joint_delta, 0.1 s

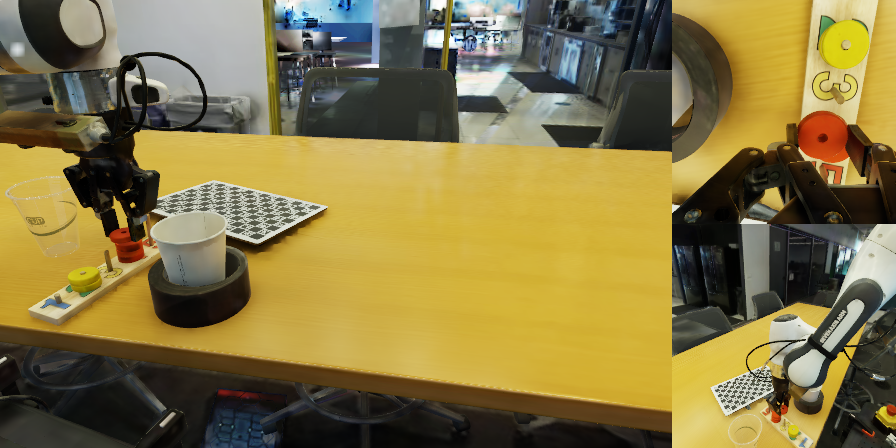R joints -3 1 20 -151 -4 152 16, 404 127 66, -2 -1 -100, -6 100 -1, 37. Camera -8 -364 349, 83 34 -44, 38 -93 -1

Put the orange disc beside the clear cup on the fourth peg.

R504513504523500495501463
